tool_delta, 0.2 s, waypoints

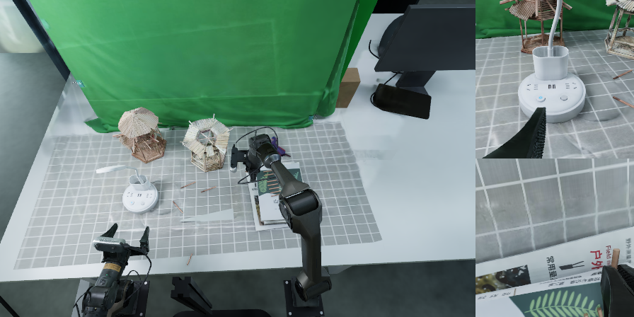R 72 939 538, -6 99 12, 6 -12 99, 3. L -332 885 281, 8 28 96, 100 1 -9, 100. Camera 1025, 2 84 54, 100 -2 0

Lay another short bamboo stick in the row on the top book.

R442539505498496474497 L500500500
